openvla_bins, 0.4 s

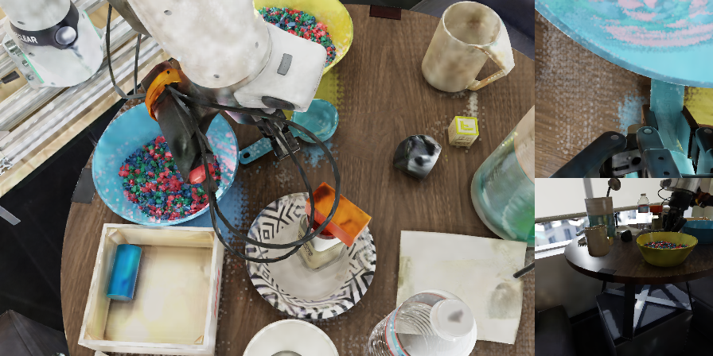R 18 -56 633, 26 31 91, -42 -81 40, 21. Camera 567, 0 -45 -89

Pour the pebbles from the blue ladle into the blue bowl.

128 128 128 129 127 127 1
